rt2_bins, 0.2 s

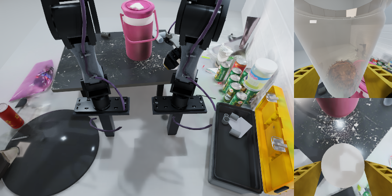R 217 -153 267, 33 37 -87, 73 -68 -1, 87. L 376 117 550, 77 -63 -6, -64 -77 0, 85. Camera -409 2 749, 64 -4 -76, -4 -100 2

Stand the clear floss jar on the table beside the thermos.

0 123 137 120 128 128 132 45 127 148 118 127 126 129 131
